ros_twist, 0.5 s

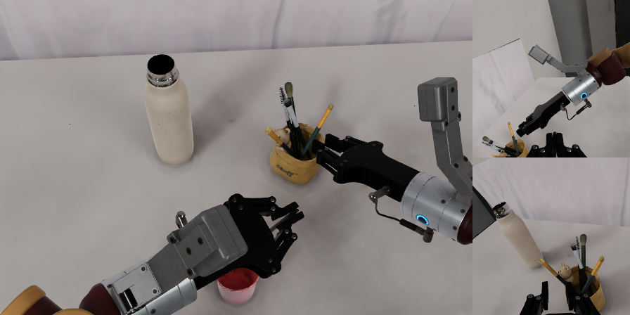R 567 -97 161, 72 61 -31, 52 -78 -34, 21. L 424 -26 254, 47 -86 -18, -86 -41 -29, 4. Camera 168 60 782, 53 -5 -85, -9 -100 0

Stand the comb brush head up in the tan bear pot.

right_twist: {linear: {x: -0.010, y: 0.025, z: 0.031}, angular: {x: 0.43, y: 0.17, z: -0.15}}
right_gripper: {position: 0.022}
left_twist: {linear: {x: 0.117, y: 0.057, z: 0.008}, angular: {x: -0.38, y: 0.18, z: 0.19}}
left_gripper: {position: 0.000}
